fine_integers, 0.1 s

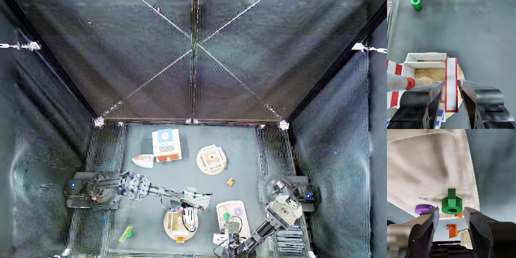R -182 -186 53, 63 -8 -77, 14 99 1, 30. L -97 48 120, -1 51 -86, 100 -1 -1, 18. Camera -224 9 1256, 44 -1 -90, 1 -100 2
-18242,-18568,5321,1731,24449,-502,2988,-9662,4756,11999,-19232,-19038,-5190,1759

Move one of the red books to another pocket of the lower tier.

-18239,-18569,5300,1725,24446,-505,2976,-9486,4702,11916,-19209,-19189,-5207,3206
